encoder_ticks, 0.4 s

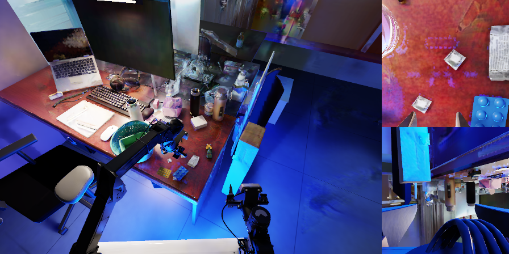R joints -3 3 0 -11 -3 1, 238 -301 88, 96 1 -27, 0 100 4, 88. L joints -36 137 133 -70 -1 0, 425 -9 74, 20 -14 -97, -59 -81 0, 31. Camera -58 -69 839, 65 -3 -76, -3 -100 1
2019,2079,2048,1925,2013,2060,88,1640,3612,3558,1251,2034,2045,31

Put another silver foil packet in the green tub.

2019,2079,2048,1925,2013,2060,88,1622,3624,3559,1279,2005,1958,37
